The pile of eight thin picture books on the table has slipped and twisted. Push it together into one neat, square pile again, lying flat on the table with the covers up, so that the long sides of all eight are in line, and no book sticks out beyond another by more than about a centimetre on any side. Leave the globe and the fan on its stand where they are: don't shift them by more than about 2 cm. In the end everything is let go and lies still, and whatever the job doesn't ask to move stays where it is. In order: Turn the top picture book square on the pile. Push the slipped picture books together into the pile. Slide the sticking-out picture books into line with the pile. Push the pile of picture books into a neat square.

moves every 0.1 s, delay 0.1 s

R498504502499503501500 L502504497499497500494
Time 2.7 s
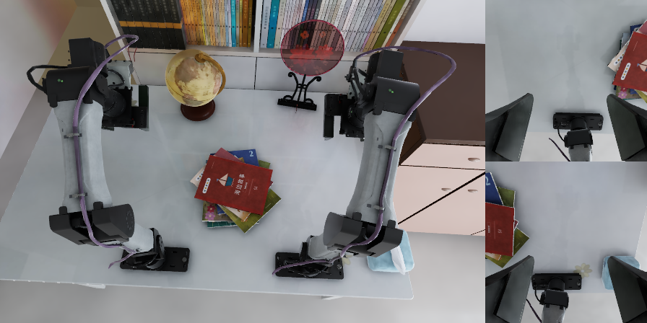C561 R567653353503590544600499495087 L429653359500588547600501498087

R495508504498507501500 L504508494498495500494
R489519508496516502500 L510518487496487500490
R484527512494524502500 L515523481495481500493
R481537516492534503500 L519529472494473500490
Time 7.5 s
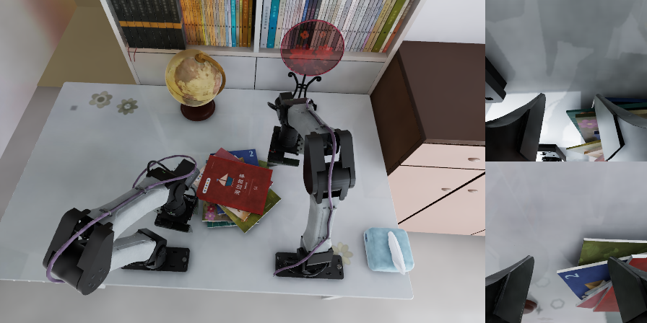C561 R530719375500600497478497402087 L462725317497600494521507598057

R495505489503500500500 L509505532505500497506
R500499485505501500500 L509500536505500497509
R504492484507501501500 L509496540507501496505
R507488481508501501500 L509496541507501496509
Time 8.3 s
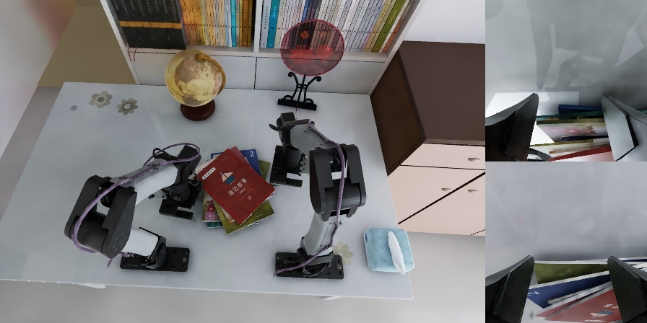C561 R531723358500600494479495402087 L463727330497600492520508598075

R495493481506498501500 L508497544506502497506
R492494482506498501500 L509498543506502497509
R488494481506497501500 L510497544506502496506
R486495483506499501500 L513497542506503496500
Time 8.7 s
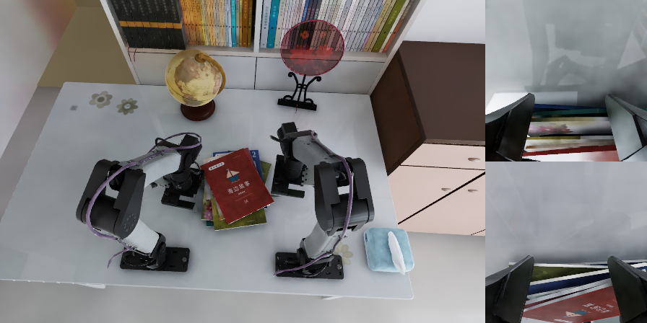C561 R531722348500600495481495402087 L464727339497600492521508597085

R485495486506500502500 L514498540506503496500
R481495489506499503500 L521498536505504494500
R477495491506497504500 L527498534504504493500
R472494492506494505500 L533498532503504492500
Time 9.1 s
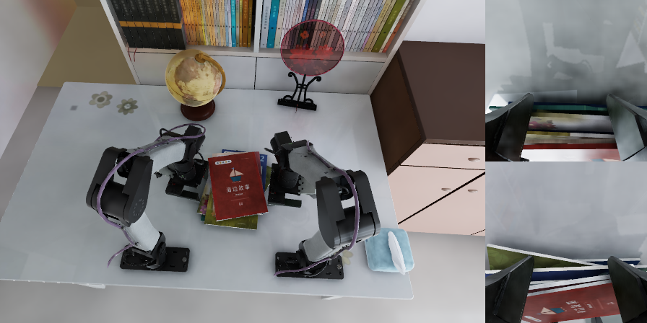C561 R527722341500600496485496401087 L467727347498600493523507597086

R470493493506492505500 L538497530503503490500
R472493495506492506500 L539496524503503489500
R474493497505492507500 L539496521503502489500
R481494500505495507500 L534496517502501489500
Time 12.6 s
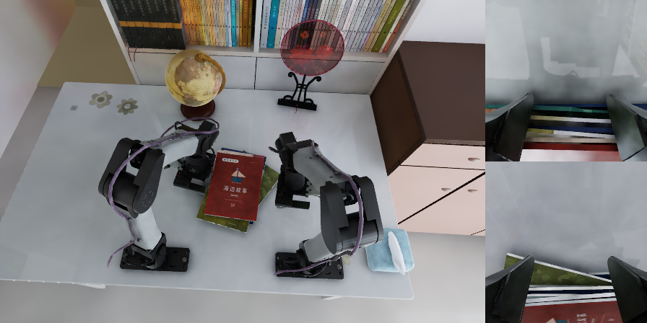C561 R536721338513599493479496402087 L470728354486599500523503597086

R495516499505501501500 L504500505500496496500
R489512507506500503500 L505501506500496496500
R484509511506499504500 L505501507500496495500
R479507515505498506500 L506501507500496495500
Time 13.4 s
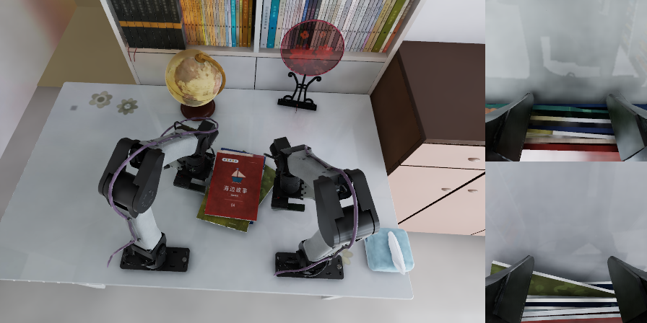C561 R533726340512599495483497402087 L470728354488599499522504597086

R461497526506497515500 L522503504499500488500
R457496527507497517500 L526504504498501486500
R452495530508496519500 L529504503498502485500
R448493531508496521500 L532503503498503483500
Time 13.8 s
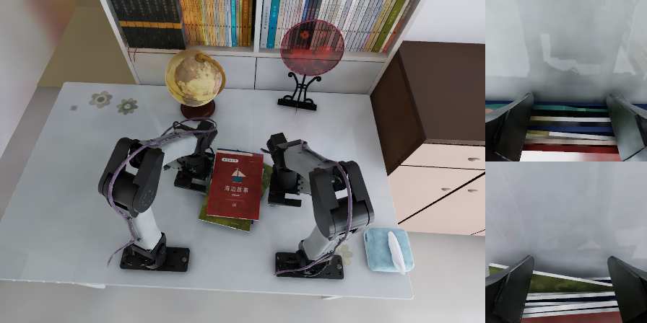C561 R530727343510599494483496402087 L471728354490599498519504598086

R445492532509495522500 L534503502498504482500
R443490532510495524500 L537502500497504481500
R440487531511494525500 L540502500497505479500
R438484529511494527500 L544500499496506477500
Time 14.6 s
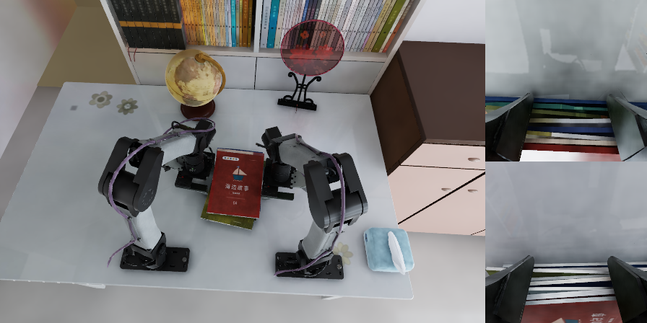C561 R524726349504600496484496401087 L472728354495600496518505598086

R424474529514492535500 L557494496496508471500
R443481524512494527500 L543496498497507478500
R460488519510496519500 L529498501499505484500
R482495512507500511500 L510498504500503490500
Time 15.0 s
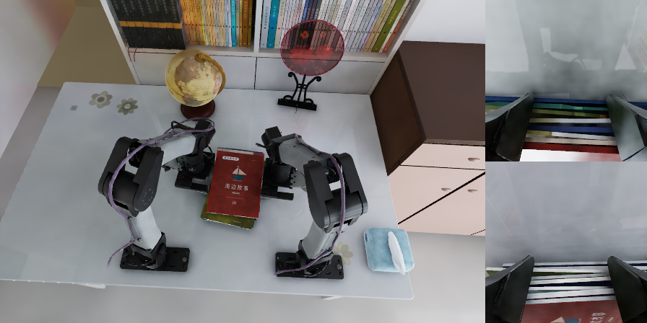C561 R524726349503600496483497401087 L472728354495600496518505598086

R504502504504503503500 L492499507502501496500
R511498503504503503500 L485494508502502497500
R516493501504502503500 L479489509502502498500
R514482498503496504500 L476477501503505500500
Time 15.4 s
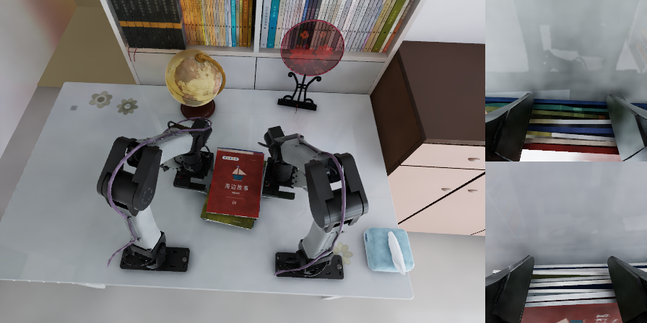C561 R526726350502600497481497402087 L470728354499600495518505598086

R509471497503491504500 L476466492503509502500
R504463495501482503500 L478456477504517506500
R501457499501476503500 L477455466503522510500
R498461508501469502500 L482463455504530515500
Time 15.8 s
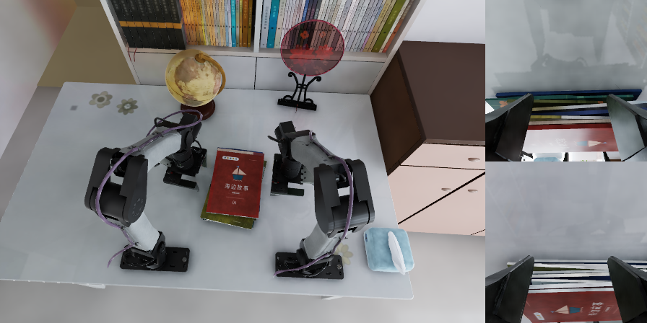C561 R531720351502600499489499401087 L465718353498600501525500597086

R496469512500464501500 L487473447504535518500
R493479529500455496500 L496482439508545521500
R490489545499447492500 L499485438512550523500
R487496553501443489500 L504487444518552522500
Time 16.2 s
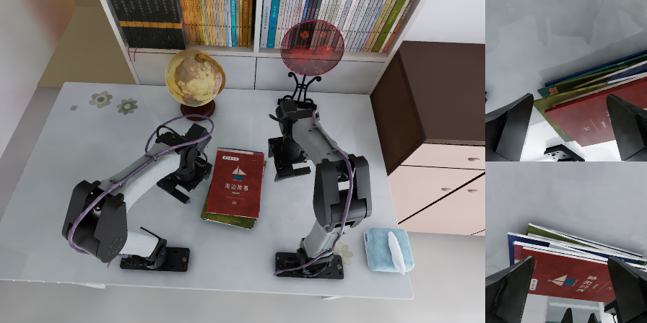C561 R529709361502600503524502403087 L466709336486598513560498580086

R483498552503441489500 L507489454521551520500
R476500539504443491500 L514494467523546516500
R470503531503445492500 L523498477525543512500
R461508525503448494500 L534501485525539507500
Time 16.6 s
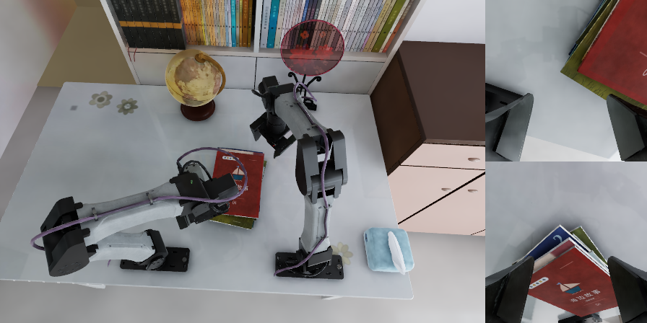C561 R523707378507599511571503430087 L473707317487591539595501530086

R454510525503450495500 L545503490526536501500
R458510520503459497500 L546503497522528497500
R465509516503468498500 L543501501519522495500
R480506509502480499500 L530497506513513494500
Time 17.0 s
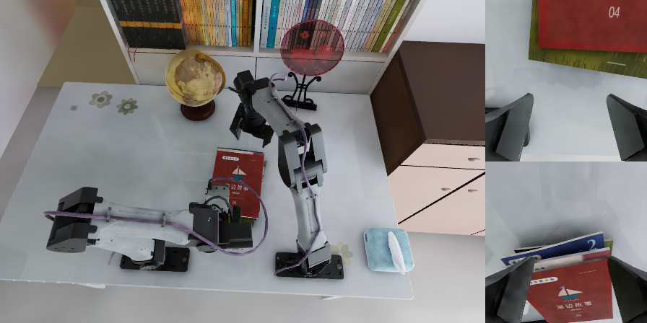C561 R509710385505598517595501469087 L484710310501581558599505491086

R488504506501489500500 L520495508509507495500
R492503504501494500500 L513495508507504497500
R493504503501496501500 L510496507506502497500
R493505502 L509496506505502498500
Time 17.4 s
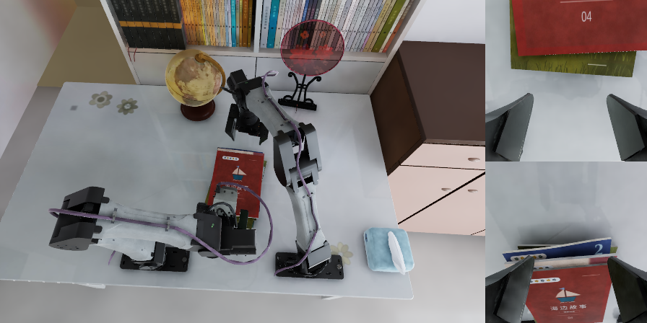C561 R507710386504598518598499481087 L488710310507578562599503485086

R493505502 L508497506504502498500
R494505503 L506497504503502499500
R494505503 L504498503
R494503503 L502499502
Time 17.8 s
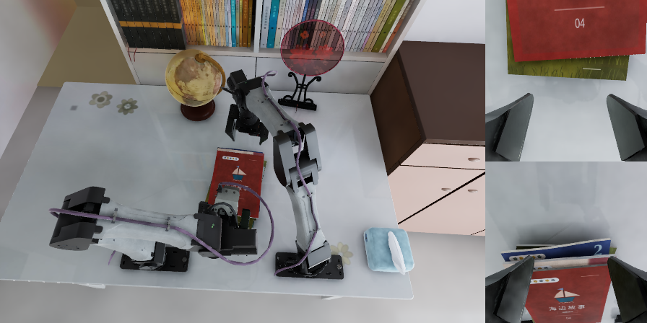C561 R507710386504598518598499482087 L489709311509576565598503483086

R495502502
R496500501
R498500500
hold
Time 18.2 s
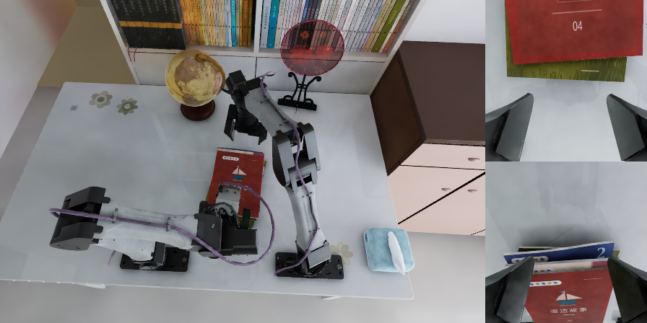C561 R506711387504598519598500483087 L490709312510575565598503482086

hold
R500501498
R500501498
hold
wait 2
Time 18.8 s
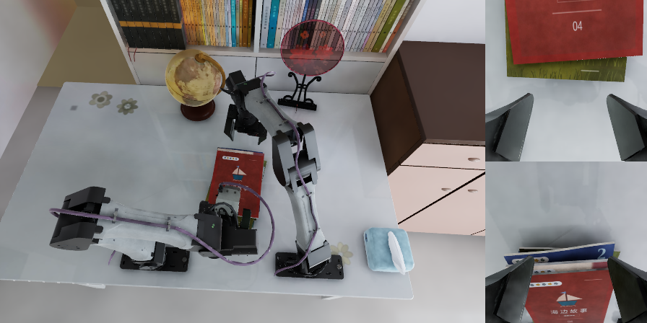C561 R506711387504598519598500483087 L490709312510575565598503482086

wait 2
R500505501 L501506499
R500512503 L501512499
R500523507 L502524499500499499500
R500532511 L502533499
R500537512 L505534499
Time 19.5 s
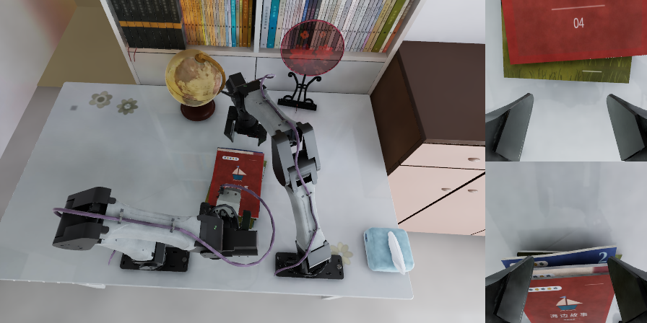C561 R506714387504598519599500483087 L489714312508575565598505482086

R501537511 L509529499500498496500
R501528509 L511519499500498495500
R501519509 L509512500500498494500
R502514508 L506508501500499495500
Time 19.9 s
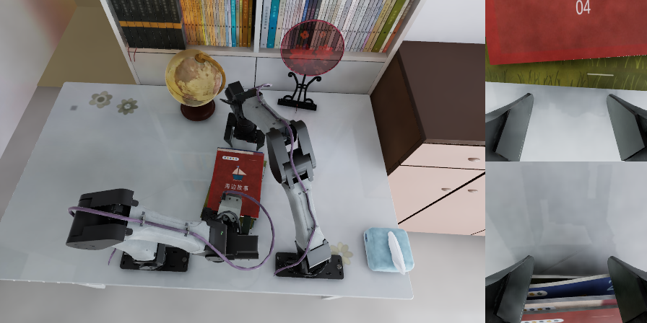C561 R505725388504598517599499483087 L490722312507575565598506483086

R502513506 L504507502500499496500
R503512504 L502506503
R504512502 L502505502
R504509502 L500504502
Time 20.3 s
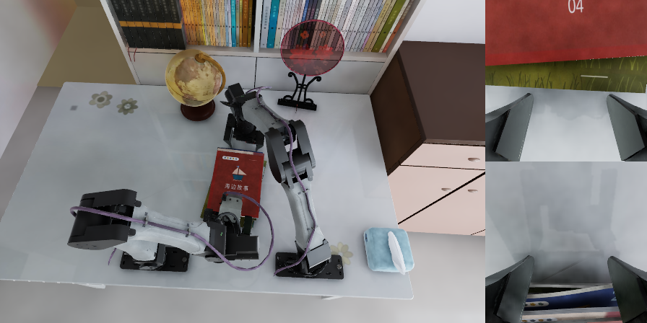C561 R505727389503598519599500483087 L491724312510575565598502483086

R504507502 L498504502
R504506502 L497503502
R504506502 L497503502
R504506502 L498502502
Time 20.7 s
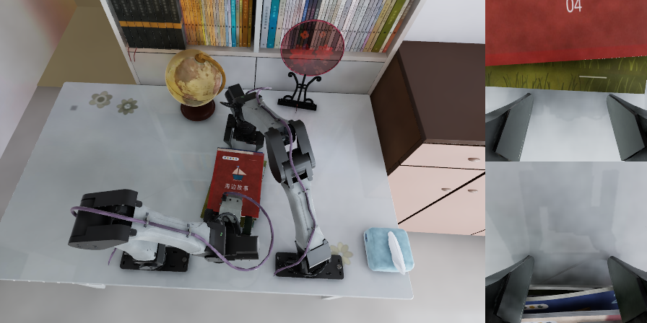C561 R505727389503598519599500484087 L492724312510575565598502483086

R503506502 L499501502
R503505502
R503505502
R503505502
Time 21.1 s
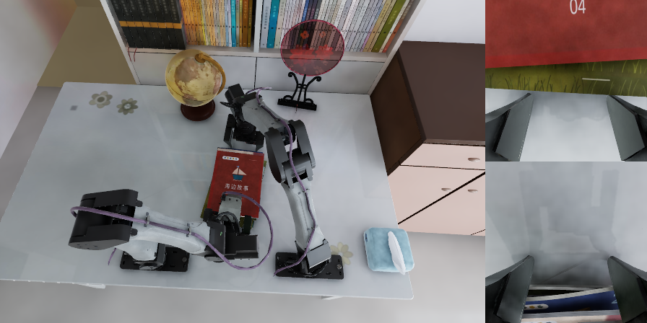C561 R505727389503598519599500484087 L491725312510575566599502483086

R503505502
R503505502
R503505502
R503505502
R503503499498500500500 L500500501
R502500496497500500500 L500500503
R501500492495500500500 L501500505
R500499487493500500500 L502500506
R497501480491499501500 L503498508501500499500
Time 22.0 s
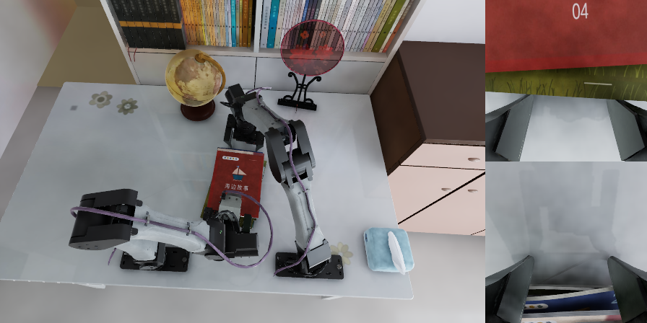C561 R505727389503598519599500484087 L491725313509575566599502484086

R495503472487499502500 L503497509
R493504463484498502500 L503496512502499499500
R491506455481498502500 L504495514503498499500
R490507448478499503500 L505494515503498498500
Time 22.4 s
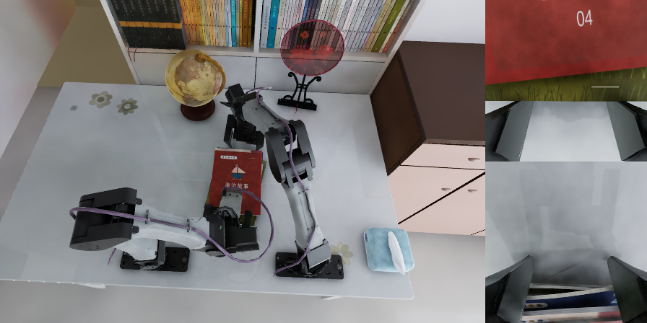C561 R504727389502598518599501485087 L491725316508575566599503484086

R491507442476499503500 L506493516504498497500
R491508438475499502500 L507491518506498497500
R491509431472499502500 L508488522508496496500
R490509424469500503500 L509486526510495495500
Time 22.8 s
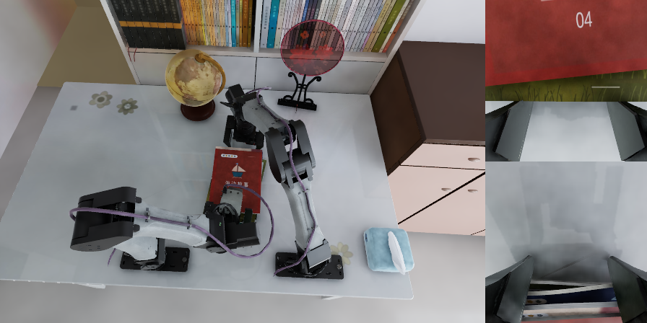C561 R504727388500599516599502487087 L491725318508576565599504483086

R488508418466500503500 L510483529511494493500
R488508412463500503500 L512480532513493492500
R488508408460501502500 L512478534515492492500
R487507401457500502500 L513475537518491491500
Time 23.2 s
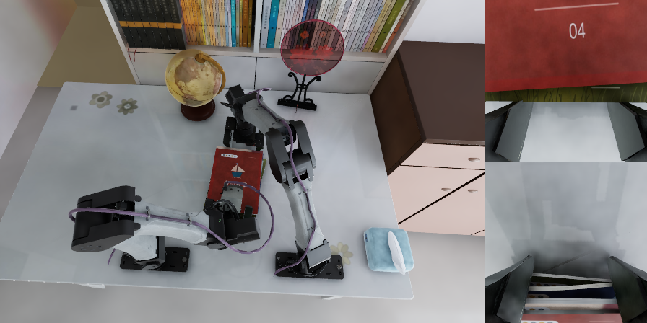C561 R503727386498599514599504488087 L491725319508576565599504483087

R487506394453500501500 L513472539520490490500
R488506392452500500500 L513470539521489490500
R489505387450499499500 L513468541523488489500
R489505387450499499500 L513468541522489489500
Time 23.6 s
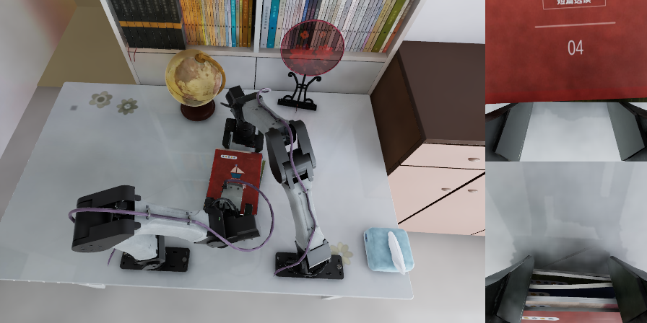C561 R502727384496599510599505488087 L491725321507575566599504484087

R489505388450499499500 L513468540522489489500
R492506409459500498500 L512477530517492491500
R495507431469501497500 L510485519511495493500
R501503458480503496500 L507493504505498496500
R507500484491505495500 L503500490499502499500
R508495490497505494500 L502496485
R509490497503505494500 L500491480
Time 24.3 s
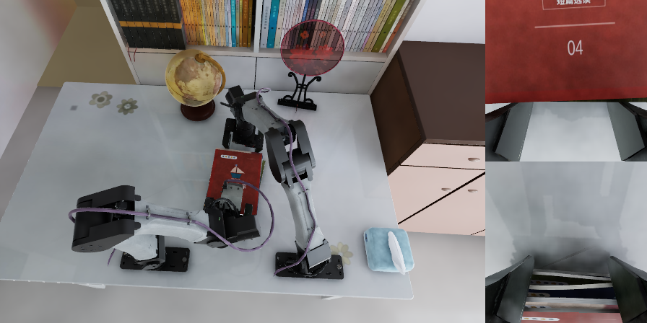C561 R502727384496599509599505488087 L492725320508575566599504484087

R510481495506506493500 L496482484499498499500
R512471494508506493500 L492472491499496498500
R517460494509508493500 L491461497498492497500
R519448495509510495500 L488456498497491497500
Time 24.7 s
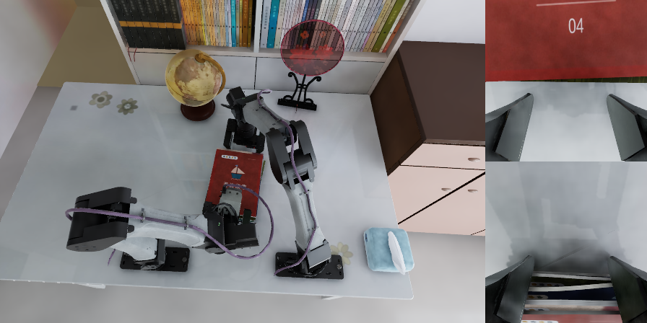C561 R504727383500599512599502485087 L490722316507576565599504483087

R523444494508515496500 L479462500495487499500
R530446491506519497500 L469470502492483501500
R546454476502534497500 L453478512485468501500
R557462461498546498500 L442482519479457499500
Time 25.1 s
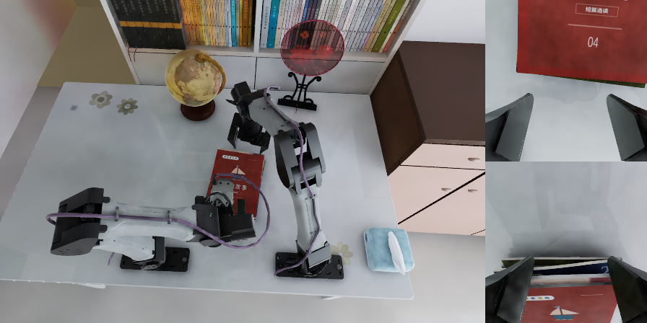C561 R510719383502599516596502473087 L485712319500578563600502497087

R556466448496556500500 L444485525475448494500
R548468444497562501500 L452487524474446490500
R530472441499564501500 L473491527475447484500
R516476440499564502500 L490496532476447481500
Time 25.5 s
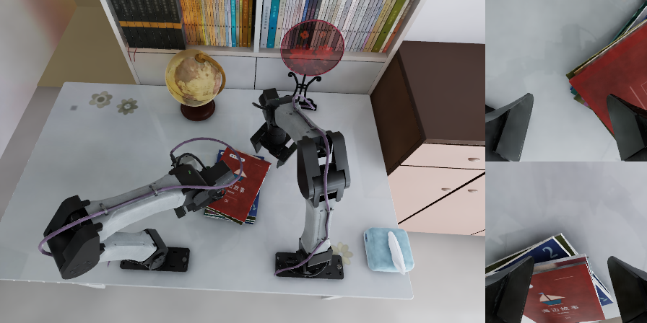C561 R527715369508599507570499429087 L465709331474589538585502553087

R507480437500565502500 L504500538480448477500
R504482436501566503500 L511500543484447474500
R502483446502557503500 L514497537489455476500
R499484457502547503500 L516495530493463479500
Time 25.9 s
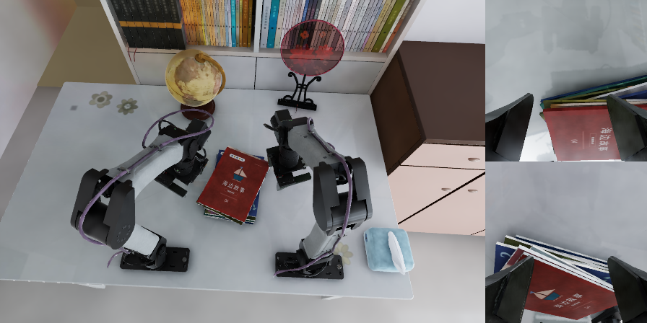C561 R531713350509600500517498402087 L460711347478597507543503590087

R498486475501531502500 L517493514495477485500
R497488483500519501500 L515492505497486489500
R498488489500510501500 L513492500498493492500
R498488489500506500500 L511492500498495494500
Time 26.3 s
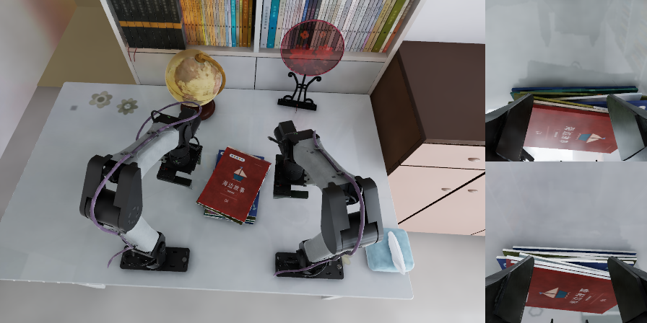C561 R532712345506600500487500401087 L461712352488599501522502598087

R499488488499503500500 L509492500498496495500
R499488488 L508492500499497495500
R500489489 L506493499498498496500
R500492491 L503496496498498498500
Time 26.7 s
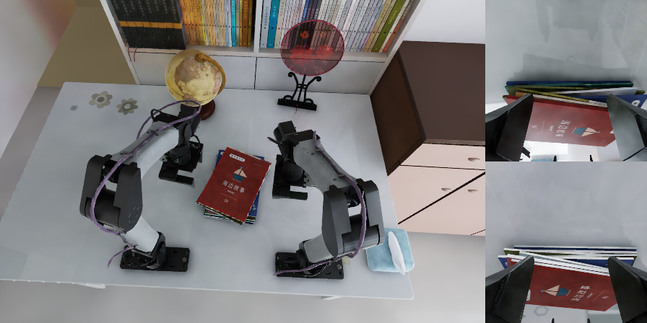C561 R531711343506600500484501401087 L463711353492600501519501598087

R500496495 L502497497
R500499498 L500499497
hold
R499499502
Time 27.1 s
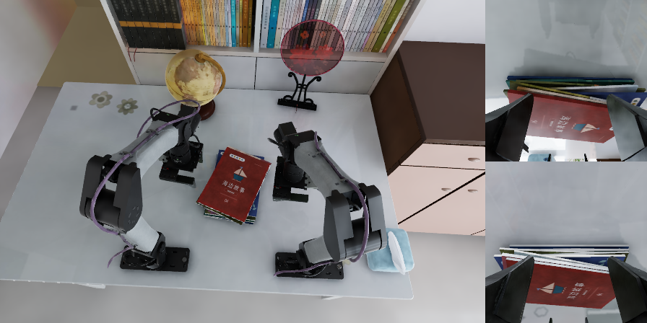C561 R532710341507600498483499401087 L464710352494600499517502599087

R499499502
R499499502
R499499503
R500499503
R500499503
R500499502
R500499502
R499507503 L501508501
R498515504 L501515502
R495530506501501500500 L502530502500501500500
R494545507 L503545503
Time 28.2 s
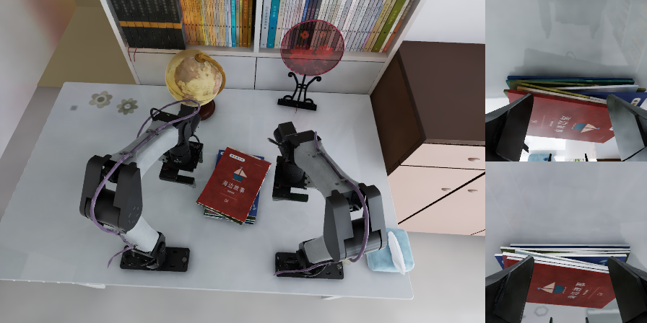C561 R531710342506600499484500401087 L464711353494600499517502599087

R493551506 L504550502
R492546509 L506545505502502500500
R489532511503500501500 L511532506504501499500
R488523510503499501500 L514523504504501499500
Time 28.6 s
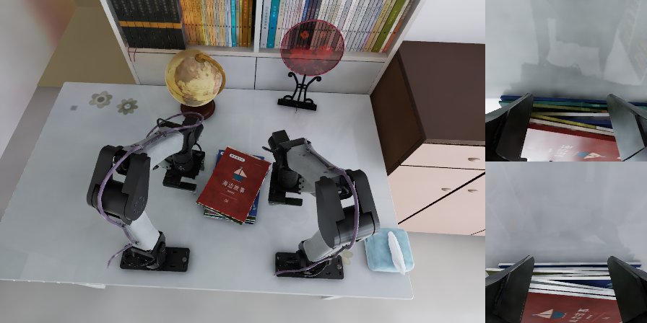C561 R529722343507600497484498401087 L464723352493600496517505598087

R488517508502498501500 L514517500503501499500
R488514506 L513514496
R486512508500499503500 L513513492500500498500
R483509513501499505500 L515512489499500496500
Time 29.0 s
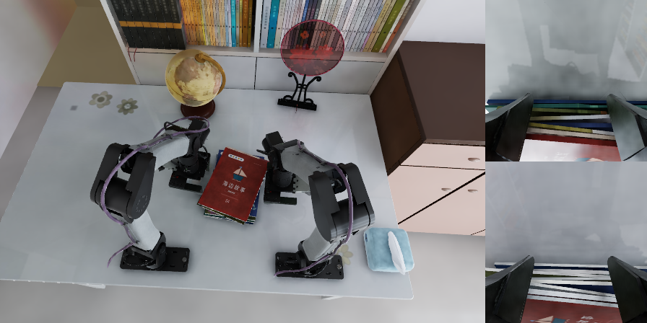C561 R525725344506600499487500401087 L468725353493600499519502598087

R479505518502499508500 L517512489498500493500
R474502520503499510500 L519511489498501491500
R466498520505498515500 L523508491497501488500
R458493522507497520500 L529506491497503485500
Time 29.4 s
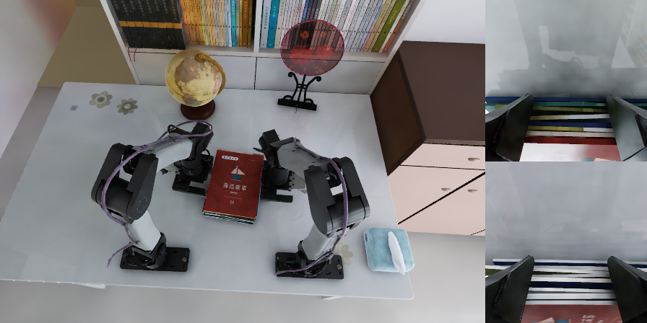C561 R522726347503600498487499401087 L470727351496600498518502598087

R447487524509495525500 L540502490496505480500
R436481527511493531500 L550499489495506474500
R437481527511492530500 L549499488494506475500
R440482526511492528500 L548499489495506476500
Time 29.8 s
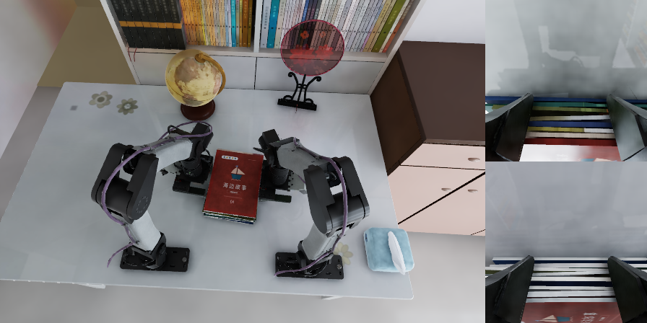C561 R521726347501600498485498401087 L471727350496600498518503598087

R456487521509494522500 L535500491496505481500
R473493517507497515500 L522502492497504486500
R494499510504500508500 L505502495498502492500
R515505503502504501500 L487503497500500497500
R522501502502503500500 L481498498
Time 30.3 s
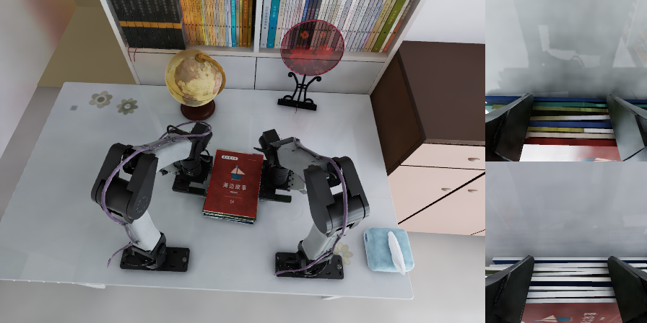C561 R521726347500600498485498401087 L471727350498600497518503598087

R527497500 L475493499
R523485498501496499500 L478480497502506500500
R517476496500491499500 L481472490501511503500
R512468498499483499500 L484464482501519507500
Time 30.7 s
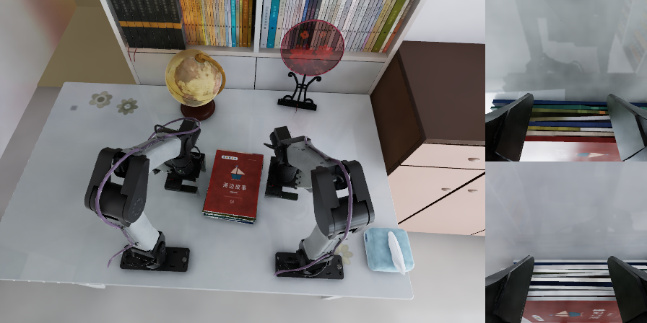C561 R527723349498600501482500402087 L465724351500600499517501599087

R509461504500477499500 L484458481502524511500
R507466512499470498500 L487464472505531515500
R506475515498464496500 L491472462505536518500
R502486531498455491500 L498481447509545521500
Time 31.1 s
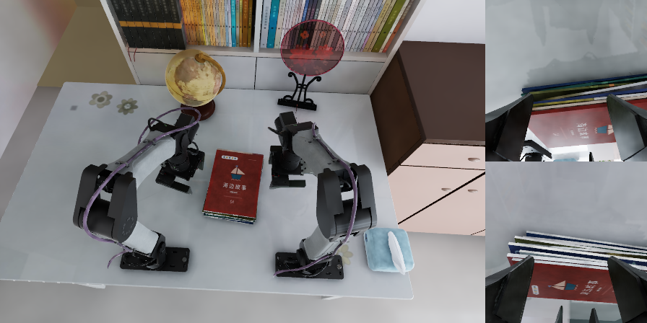C561 R528711354498600504504504400087 L463711347493600505538498592087

R500497544497448487500 L499488437512551524500
R497503551499443485500 L502495435516553524500
R495504550502441484500 L502497444520551522500
R488508538502443485500 L510502461523546517500
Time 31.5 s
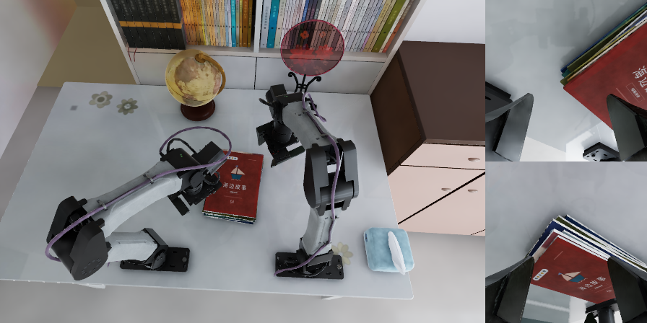C561 R523706372501600508549506413087 L470705326485595527582497557087

R482511531502445487500 L518506473524542514500
R473516525502448488500 L530509483525538509500
R467518525502451490500 L540511488526536504500
R471518521502460491500 L541511495523528499500
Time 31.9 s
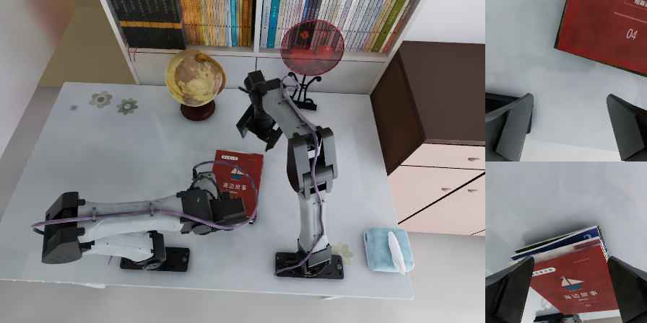C561 R512706382502599516587506451087 L479706313494586550600503507087

R478517518502468492500 L538509500519522497500
R493515510501481493500 L525505506514513496500
R502513507500489494500 L515503508510507497500
R507512506500495495500 L507503508508504498500
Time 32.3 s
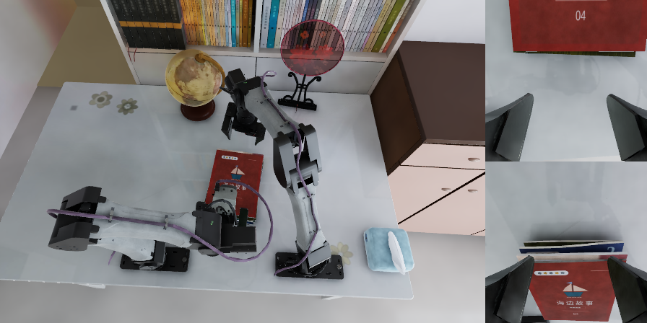C561 R503708385499598519598504479087 L488708310507579561599502486087

R507511506500497495500 L504503507506503499500
R506512506500498496500 L503504506505502499500
R506512506500499496500 L502504505505502500500
R505511506500499496500 L502503504504502500500
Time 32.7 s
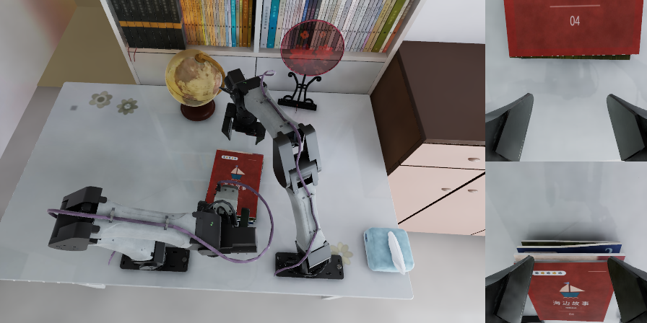C561 R504709385500598518598503482087 L489709311509577563599502484087

R503507505 L502501503503501500500
R502502505 L501501502
R501499504
R500498503
